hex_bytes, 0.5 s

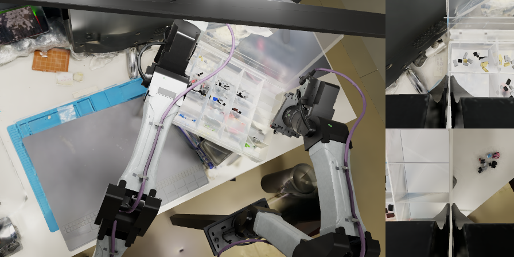R 471 800 238, 16 87 46, 93 2 -36, 2. L 181 784 399, 26 60 75, 94 3 -35, 2. Camera 936, 28 93 23, 96 -28 0

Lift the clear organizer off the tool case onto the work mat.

7865DE71A8A981D6C6FFF6C05BA59A92281C720FFF
